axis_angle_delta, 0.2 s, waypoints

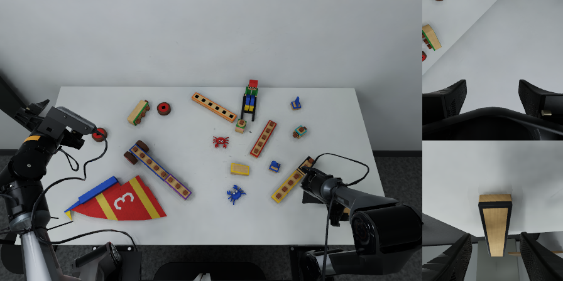R 156 -414 48, -18 -67 -72, 97 -25 0, 53. L 332 378 318, 87 12 -47, 24 73 64, 73. Camera -4 14 884, 42 -1 -91, 1 -100 1

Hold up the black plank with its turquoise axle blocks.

right position: -0.4 -0.7 -0.6; rotation: -0.92 0.18 0.36 1.8; gripper: 5.3
left position: 0.0 0.0 0.0; rotation: -0.57 0.69 -0.43 0.1; gripper: 7.3
